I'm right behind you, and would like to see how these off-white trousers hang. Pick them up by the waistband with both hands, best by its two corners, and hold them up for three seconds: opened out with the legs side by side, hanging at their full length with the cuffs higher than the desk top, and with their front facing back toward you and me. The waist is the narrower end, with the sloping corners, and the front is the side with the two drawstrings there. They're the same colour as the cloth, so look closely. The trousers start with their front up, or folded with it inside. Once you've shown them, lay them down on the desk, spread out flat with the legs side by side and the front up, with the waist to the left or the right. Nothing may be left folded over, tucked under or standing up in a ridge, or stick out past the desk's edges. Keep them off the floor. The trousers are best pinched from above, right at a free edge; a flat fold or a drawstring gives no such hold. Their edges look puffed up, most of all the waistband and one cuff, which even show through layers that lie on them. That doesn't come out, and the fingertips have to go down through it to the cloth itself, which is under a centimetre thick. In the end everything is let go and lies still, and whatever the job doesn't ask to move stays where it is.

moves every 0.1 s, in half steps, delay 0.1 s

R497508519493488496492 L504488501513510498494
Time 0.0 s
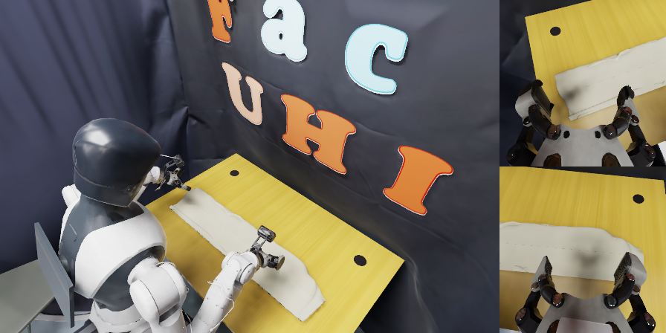C540 R520773437551557564580497439121e445768339 L414769541572558539547500412120e330762455

R492516539484474491492 L507476501524518495494
R492518547481468488488 L504474501529520494490
R494516548481470488492 L504474501529520494493
R494516548481470488488 L506474503528522496490
R494516548481468488492 L504474504528522496493
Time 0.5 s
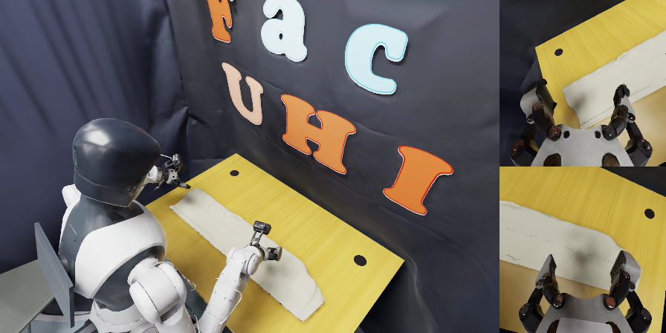C540 R517777447541562566590483460106e454767342 L417762541581545537533518407108e326761455

R495516547481470488488 L504474504528520496489e452474523
R497516548481470488492 L504476504528520496493e443468530
R494516548481470488488 L504482498530522497490
R495516547481470488492 L507480498528522496493
R494516548481470488488 L507478501527522495490e455462537
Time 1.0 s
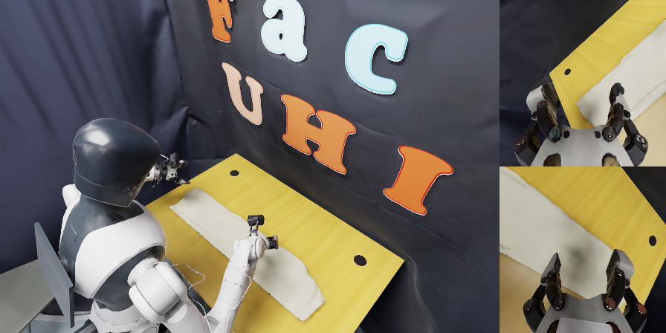C540 R515782458529570565595469491088e466763350 L419754542590531531516542411093e317755461

R497516548481470488491 L507474501528522496493e446450548
R495516550481470488487 L506482500528522499490
R494514548481470488492 L507480498528522496493
R494514548481470488488 L507476504528522496489e474456544
R495514550481470488492 L507474504528522496492e475452548
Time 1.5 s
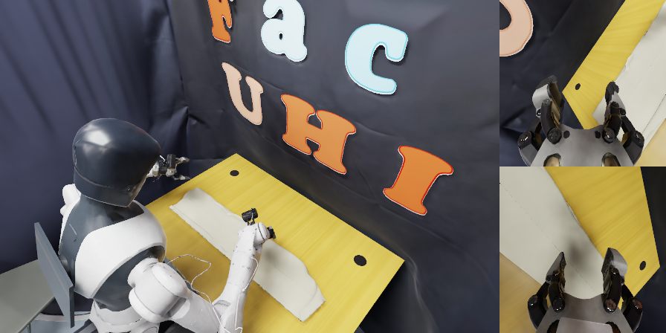C540 R513787470519579559589461523070e475758362 L421747542596519519503564423078e309747470

R495514550483470489488 L507478501530522497490
R494514551483470489492e539454555 L509476502528520496493
R495516550481470488488e542446555 L509472502529520494490
R498514547480468487492 L509472502529522494493
R497526551481472488487 L507474504528522496490
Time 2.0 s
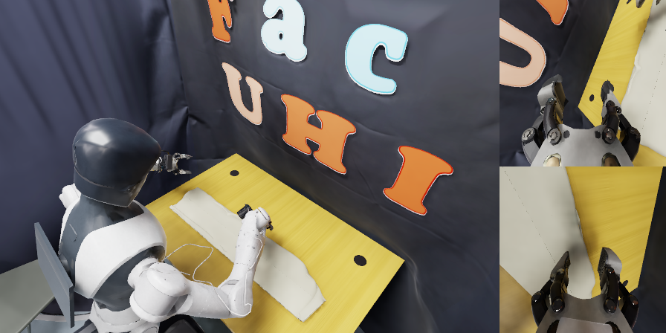C540 R511792482512586549575460553053e483748375 L423740541599511504493582443063e307738480

R493534553485476489491 L507476507525518496493
R493532537490482493494e515454546 L506482505517512496495
R500530524494492497500e517460529 L504488501513508498493
R508530515496498496500 L504490501511508499493
R503530514 L504492501510508498500
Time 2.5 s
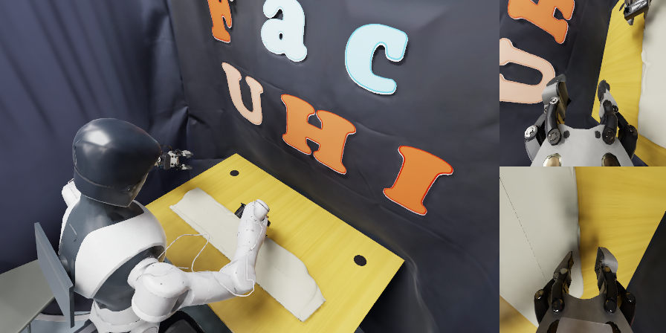C540 R510800491510590543563461567042e485739388 L424735542599508492489591460051e309733487

R498524514 L503492503507506498500
R501518511 L501494501506504500500
R500514508499498499500e506480511 L501494501506502500500
R499512507e509478511 L501496501504502498500
R504510504 L500498500504504498500
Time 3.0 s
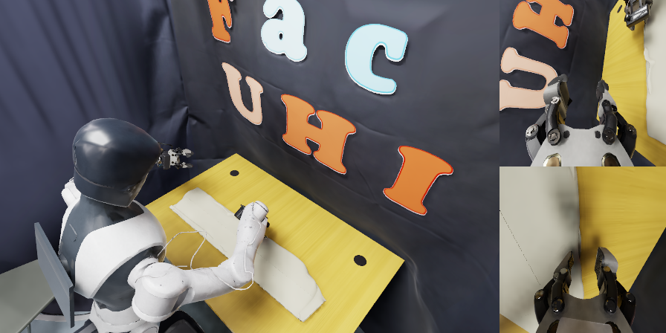C540 R509806494509590542563462568042e484737392 L425733542599507489489593465049e311732489

R503512506 L500498500
R500510508 L501496501504502501500
R500506506
hold
Re504492501
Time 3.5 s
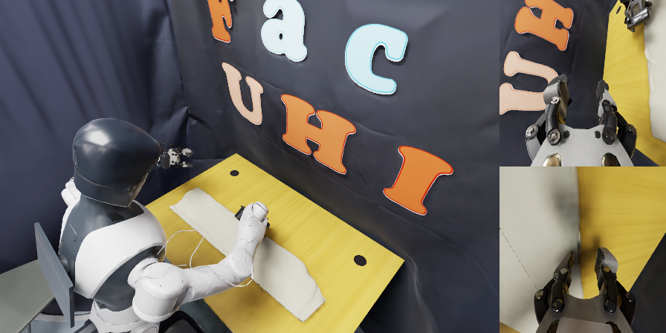C540 R509808495510590541562462568042e483735394 L425733542599508487489594468049e311732490

Re504492501
R504498501
hold
hold
hold
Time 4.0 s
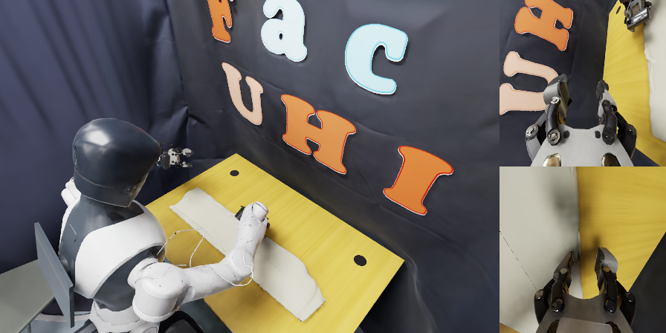C540 R510808495510590541562462568042e484734394 L425733542599508487488594468049e311732490

hold
hold
hold
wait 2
R497506497
R494510495
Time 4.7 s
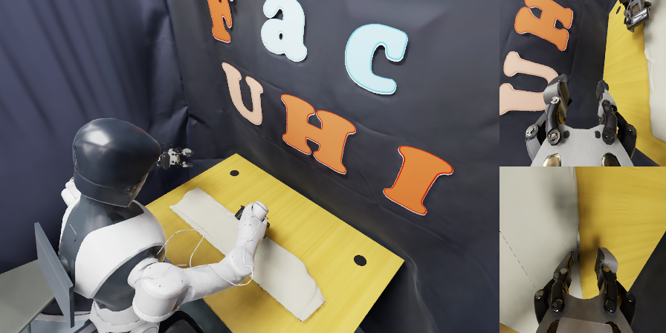C540 R509808495510590542562461568042e484734395 L425733542599508487488594468049e311732490

R492514490
R495514490
R498514493
R500516494
R500518497e503492503
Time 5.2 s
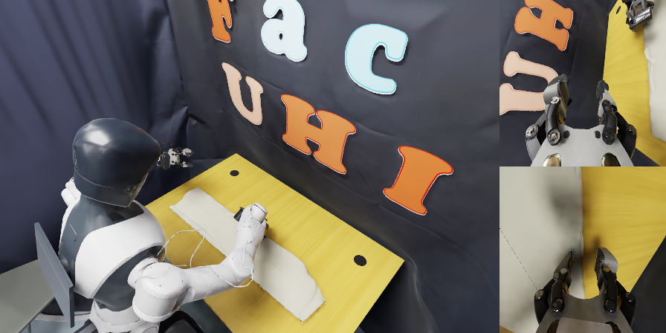C540 R508810495510590542562461568042e484735394 L425733542599508487488594468049e311732490

R499518499e503492506
R500500500500500500500
R500500500
hold
hold
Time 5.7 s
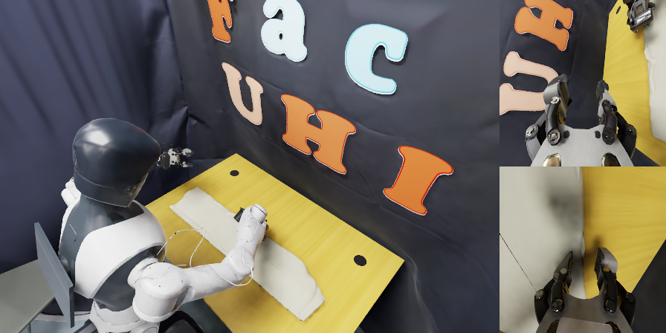C540 R508811495510590542563461568042e484734394 L425733542599508487488594468049e311732490

hold
R501502499500500500460
R501502499500498500460
R501502499499500499471
R500502497499500499491
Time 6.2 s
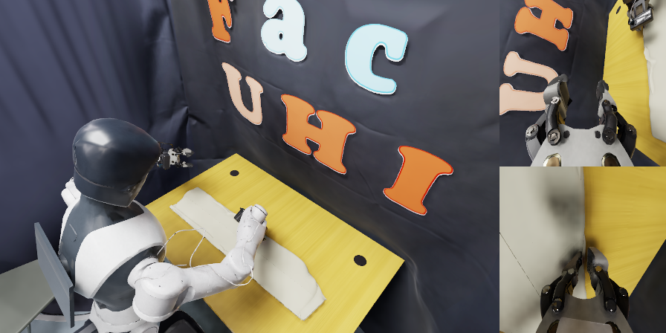C540 R508812495510590543562461568008e484734394 L425733542599508487488594468049e311732490

R499500499500500500494
R500500500500500500494
R500500500500500500494
hold
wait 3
R504454504497500503494
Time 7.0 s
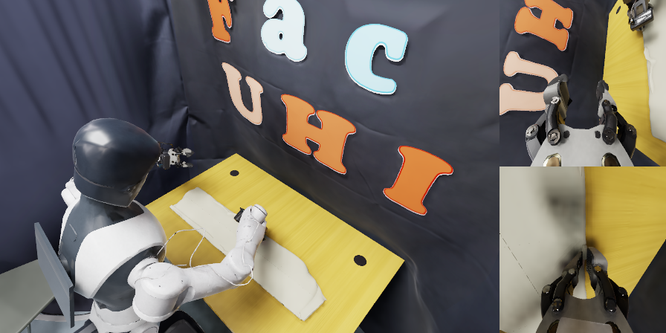C540 R508812495510590542562461568007e484733395 L425733542599508487488594468049e311732490

R509410508493500507494
R511378515496500507494
R510374512498500509494
R497378500496498510494
R492380488495500509494e531446493
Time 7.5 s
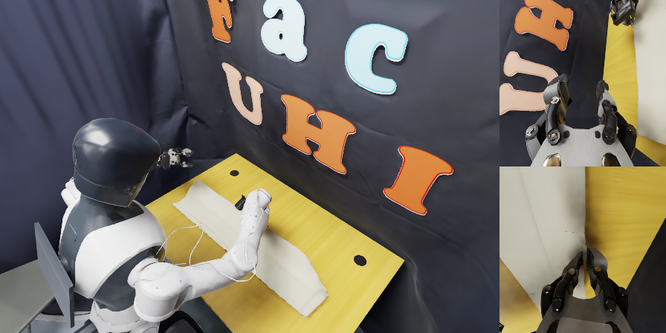C540 R508790495503593536565471571006e488726396 L425733542599508487488594468049e311732490

R475388474495500509494e537448477
R473394462493500507495
R500500500500500500500
R500500500500500500500
R485500481493500505500
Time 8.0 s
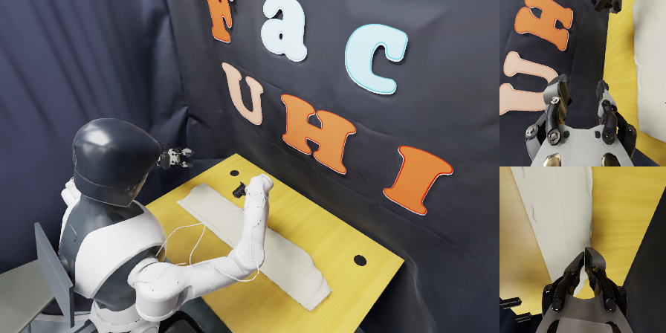C540 R504773491497594533567478571000e493718393 L425733542599508487488594468049e311732490

R494478497
R504496501
hold
hold
hold
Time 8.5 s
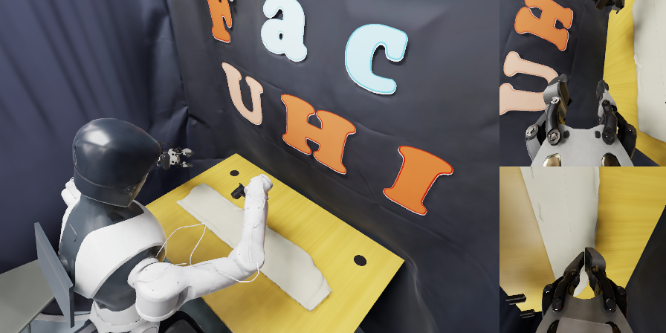C540 R503772489496595531566479572000e493719392 L425733542599508487488594468049e311732490

hold
R517508499501502496514 L510526512499494513500
R532518497502502491507 L521554525497486527500
R522518496501502496505 L516538515498490520500
R521520495501500496500e512486490 L517534511497490519500
R530522497504500493500e514482488 L522552520497486527500
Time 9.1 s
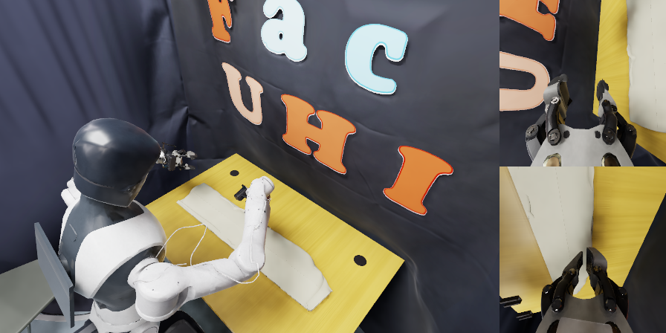C540 R507774490500594533566475571005e493719391 L428741546597522494478591465049e313731491

R532516491500502492500 L517536511498492517500
R528516493501502493508 L519534512498490517500
R531520499502500491508 L522554523497484527500
R521518495500502494506 L517534511498492517500
R520522493501502496506e507488495 L519532512498492517500
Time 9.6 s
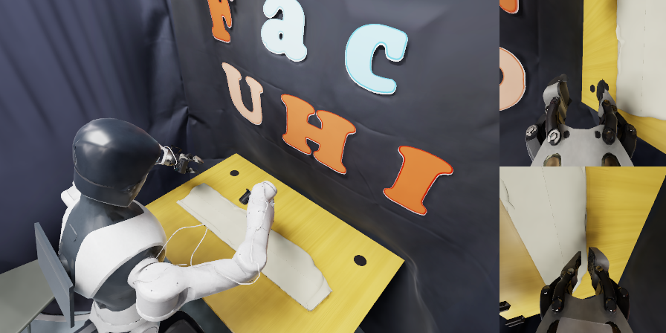C540 R515778489507593535565469569012e495717390 L432753550591541504464584460049e317732493

R528524496504500493505e508486491 L521552525496484529500
R529516492500500492500 L519536512497490519500e522492517
R527514495501502493506 L520532513498492517500e524486522
R531518499502502491506 L518554525498486528500
R524518495 L519536512498490517500
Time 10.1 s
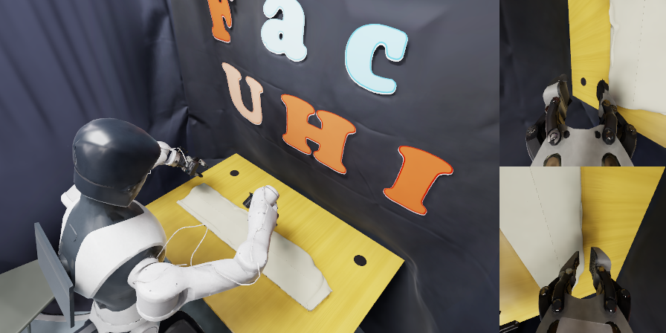C540 R521781489512592538563463568021e496716388 L436764555580559512452575453049e324732497

R522522493501502496506 L522532512498490517500
R530524497504500493505e504492498 L521552522496486529500e553492522
R522522493e504488498 L523534510495492517500e536482522
R529516492500502492505 L518534516499490518495
R532516497502502491505 L518552525498484528495
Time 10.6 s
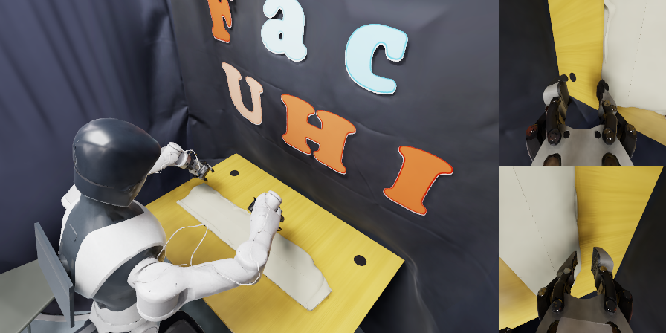C540 R527786488518590539562459567028e497716388 L441774559566573518445564446048e336732501

R524516495 L522536509497492519500
R521522495501502496506 L522534515498492517500
R528524499504500493505 L518552525497486527500e572466522
R521522495 L517538511498492520500e553468519
R520528493500502497506 L516534518499492516500
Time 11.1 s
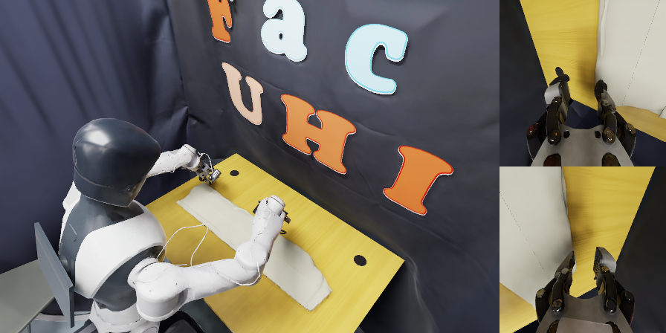C540 R535790487524588542560453565036e496717388 L445786563548585522439550438044e350728504

R527536495501502496505 L515554522498490517500
R531544490500502494500 L519560515497490519500
R517528494 L512532508498494511500e548480501
R510528495 L509524505e530478503
R513532495 L502528513
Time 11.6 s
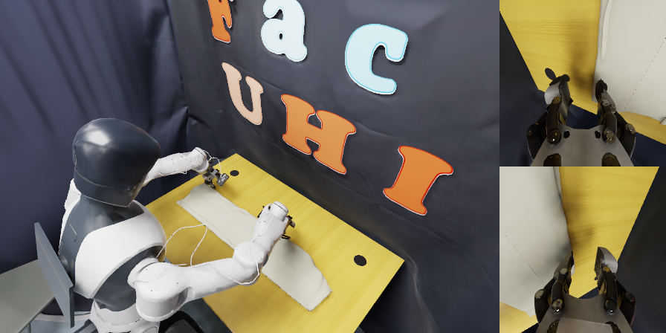C540 R541796486527587542559450564041e494719390 L449797567537590523438542433044e365725504

R515538489 L502534507
R512530492 L506528503500498503500
R508524497 L503522503
R506520497 L504516501
R504518496 L503514503
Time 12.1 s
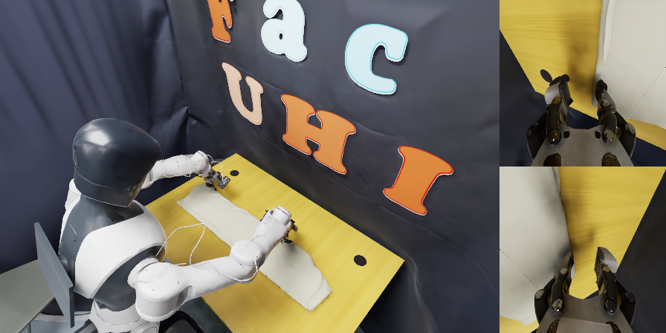C540 R544803485527587542559451564041e492721393 L449804569535591524438541433044e371724503

R504518496 L504512501e520488499
R506518497501500499500 L503512500e521488498
R504516498 L499512504
R500514497 L501510501
R499508499 L503504500
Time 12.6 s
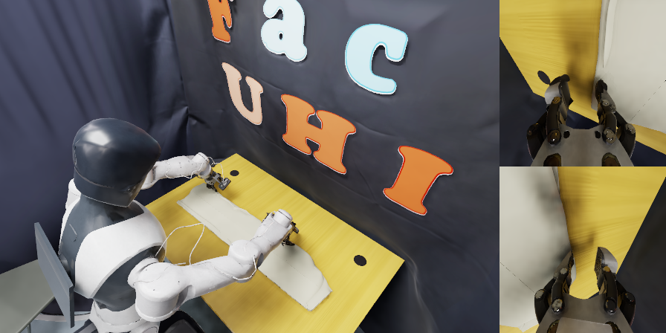C540 R546805485528586543559450563041e490723395 L450806569535591524438541433044e374722502

R499504499
R499504499
R497504500
R497504500
hold
hold
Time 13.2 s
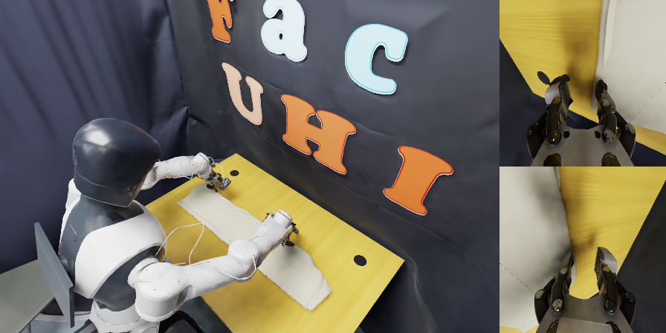C540 R546806485528586542559450563041e490723395 L450807569535591524438541433044e375722502

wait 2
R499506499 L499506499
R497510497 L497510497
R497510497 L496512496
R497510497 L495516493
R499512499 L495516493
R497512497 L495516493
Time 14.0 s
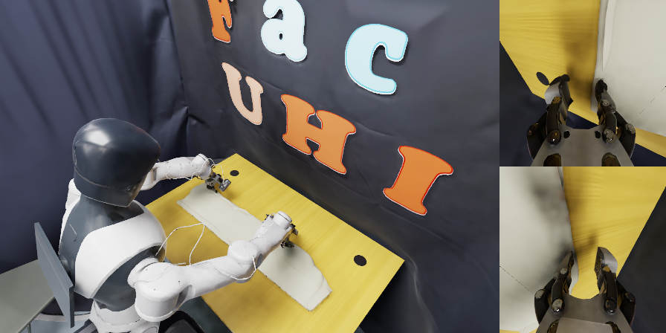C540 R545808484528586543559450563041e489724395 L450808569535591524438542433044e375723501

R499512499 L496514496
R500512500 L497516497
R500512500 L497516497e520498493
R499512499 L497516497
R500500500 L500500500500500500500
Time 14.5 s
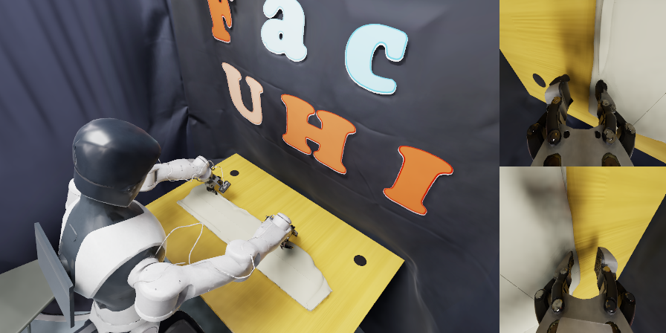C540 R545811484528586543559449563041e487725397 L450811568535590524439542433044e376724501

R500500500 L500500500
hold
hold
hold
hold
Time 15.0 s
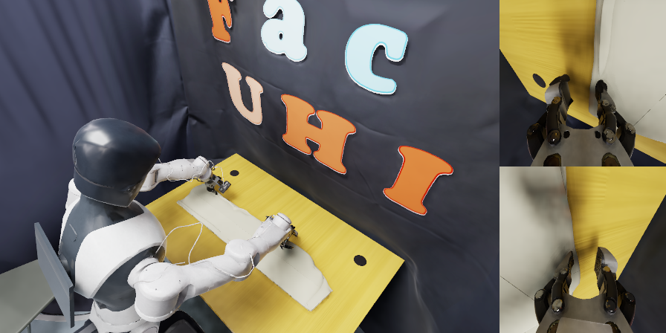C540 R545811485528586543559449563041e487725397 L450811568536590524439542433044e377723501

hold
hold
hold
hold
hold
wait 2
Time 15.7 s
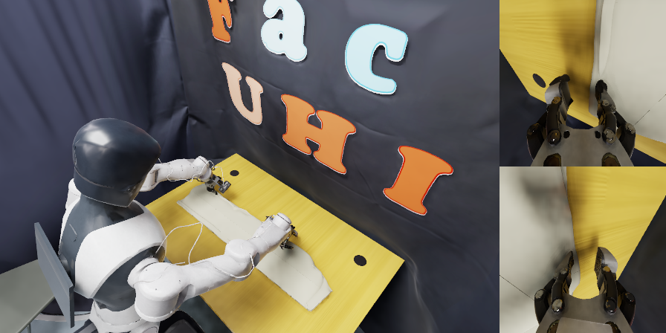C540 R545811484528586543559450563041e487725397 L450811568536590524439542433044e377723501

hold
hold
hold
hold
hold
hold
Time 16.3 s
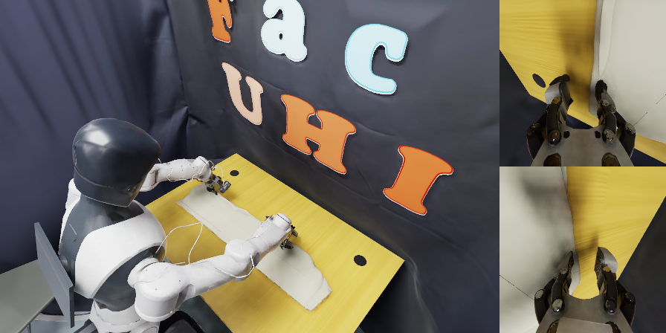C540 R545811484528586543559450563041e487725397 L450811568536590524439542433044e377723501

hold
hold
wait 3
R497502497500500500488 L496502496500500500485
R494504495500500500488 L493504493500500500485
R496502496503500500492 L495502493500500500491
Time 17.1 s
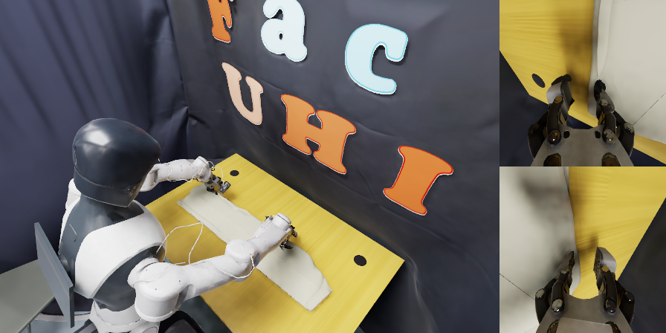C540 R545811484528586542558450564034e487725397 L449812568535590524439542433035e376724501

R497502494503500500486 L495502493500500500487
R494506492500502500487 L494502492500502500488
R495504493500502500492 L495502493500502500492
R496502496501500501481 L496502496500500500481
R496504496501500501483 L494502495500498500483
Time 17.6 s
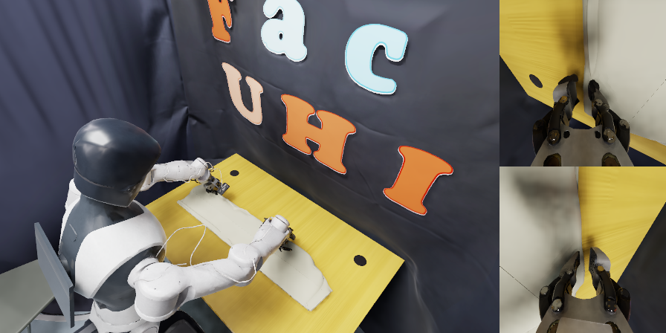C540 R543812482528586542558450564013e490726393 L448813566535591524438542434013e371725502

R497502497503502500491 L496500496500500500493
R500500497501502499492 L499498499499500499493
R501500499500502500492 L501498501499500499493
hold
hold
